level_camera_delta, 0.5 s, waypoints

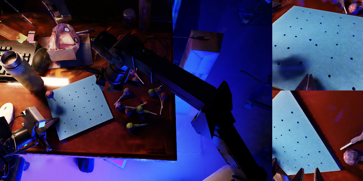R -103 675 313, -37 93 -6, 92 36 -17, 14. L -280 750 227, 70 37 61, 66 -1 -75, 0. Camera 766, 0 91 41, 100 0 0

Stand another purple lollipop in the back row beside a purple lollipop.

R546517499471556473501 L500505498498499500500
